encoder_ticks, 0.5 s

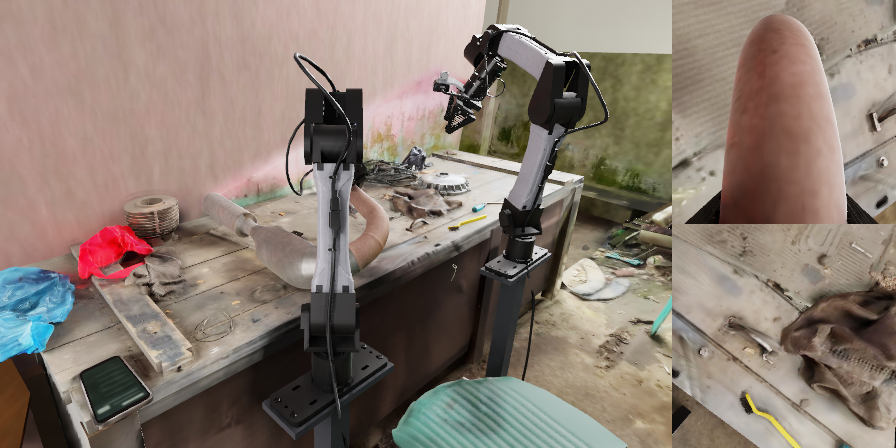R joints -26 78 97 -85 -22 -62, 272 -371 312, 50 18 -85, 59 -79 18, 93. L joints -44 117 100 -37 11 -34, 361 -82 154, 28 -53 -80, -30 -84 45, 37. Camera -410 685 519, 68 -63 -38, -68 -73 0
1748,2938,3153,1076,1795,1345,93,1549,3382,3183,1629,2173,1656,37

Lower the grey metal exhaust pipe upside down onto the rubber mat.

1748,2938,3153,1076,1795,1345,94,1511,3480,3266,1583,2073,1689,18
